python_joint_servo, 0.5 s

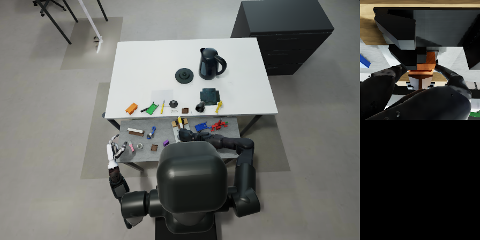R joints -50 -30 81 6 -80 -7 -4, 426 11 -47, 61 12 -79, -21 98 -1, 38, tips 0 95 168, -4 155 182, -10 98 117, -31 99 119, -48 100 120. L joints 11 18 29 -18 -10 -6 -10, 331 376 161, 71 -70 1, 64 65 42, 51, tips -8 103 160, -6 176 167, 8 110 110, 33 113 109, 41 114 111. Camera 40 24 1092, 40 1 -92, -2 -100 -2
right.servo_j([-0.877, -0.516, 1.405, 0.109, -1.388, -0.126, -0.066])
right.gripper.move(0.038)
right.move_thumb(0.000, 0.095, 0.168)
right.move_index(-0.004, 0.155, 0.182)
right.move_middle(-0.010, 0.098, 0.117)
right.move_ring(-0.031, 0.099, 0.119)
right.move_little(-0.048, 0.100, 0.120)
left.servo_j([0.195, 0.309, 0.500, -0.306, -0.181, -0.111, -0.166])
left.gripper.move(0.051)
left.move_thumb(-0.008, 0.103, 0.160)
left.move_index(-0.006, 0.176, 0.167)
left.move_middle(0.008, 0.110, 0.110)
left.move_ring(0.033, 0.113, 0.109)
left.move_little(0.041, 0.114, 0.111)

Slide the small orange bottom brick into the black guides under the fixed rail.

right.servo_j([-0.904, -0.510, 1.441, 0.127, -1.360, -0.089, -0.075])
right.gripper.move(0.000)
left.gripper.move(0.049)
